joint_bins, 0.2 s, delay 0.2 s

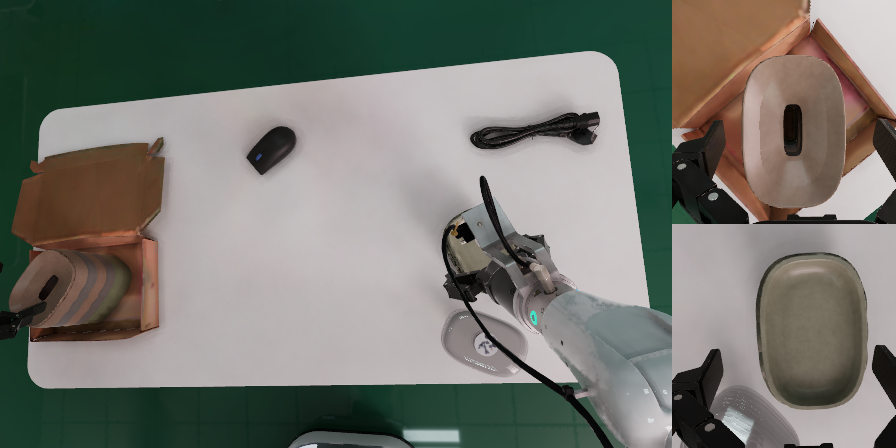R joints 97 -45 -70 64 -101 -68 77, 509 -310 124, 28 15 -95, 47 -88 0, 103. L joints -98 22 59 -59 84 76 -43, 452 422 206, 36 -26 -90, -57 -82 1, 102. Camera 456 -200 894, 13 16 -98, 2 -99 -16

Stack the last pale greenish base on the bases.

132 128 126 138 127 120 140 255 128 128 128 128 128 128 128 255
